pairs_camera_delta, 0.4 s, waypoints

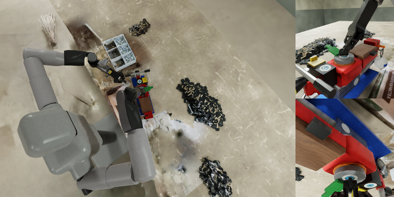R -39 -55 943, 22 -20 96, -86 -50 10, 7. L -158 -116 1014, 82 55 12, -52 83 -21, 0. Camera 1046, 1 -24 -97

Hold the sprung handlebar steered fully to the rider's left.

R: position x=-3 y=-2 z=-1 rotation rx=-0.3 ry=+4.1 rz=+16.2 grip=-7 | L: position x=+0 y=+0 z=+0
